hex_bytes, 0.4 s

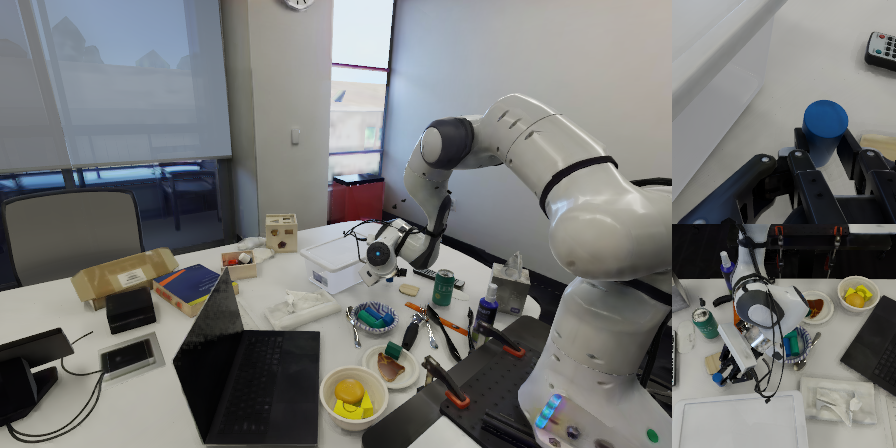R 224 614 1090, 26 60 76, 95 -2 -32, 29. Camera 673, 1 36 93, 100 -3 0

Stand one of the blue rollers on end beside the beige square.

7F97F7804800800800FFF
